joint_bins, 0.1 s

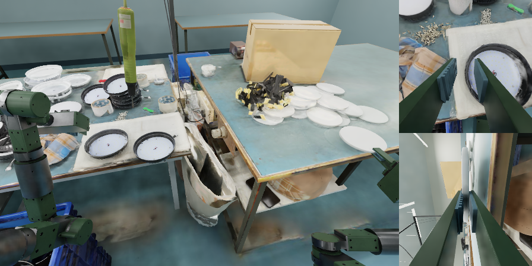R joints 133 -97 -1 -98 47 95 2, 615 -628 40, 100 8 0, 0 1 -100, 8. L joints -126 -92 95 -123 5 121 -7, 651 428 95, 62 3 -78, 9 -100 3, 26. Torso joints 569. Base. Head 0 40. Camera 135 1 522, 77 0 -64, 1 -100 0

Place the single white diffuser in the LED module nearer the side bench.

129 129 127 126 127 129 131 0 128 128 128 128 128 128 128 78 128 128 128 128 128 128
